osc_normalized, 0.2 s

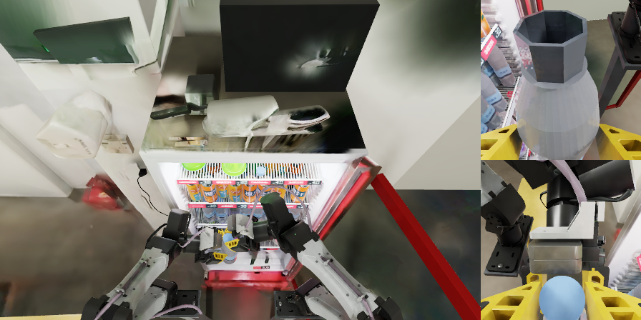R 153 23 676, -4 90 -43, 100 5 2, 29. L 157 46 573, 6 -90 -44, -100 -6 -1, 51. Camera -99 -22 1448, 57 1 -82, 1 -100 -1

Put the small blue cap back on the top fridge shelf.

[0.000, 0.001, -0.002, 0.000, 0.000, 0.000, 1.00, 0.001, -0.001, -0.003, -0.004, 0.003, -0.008, 0.76]
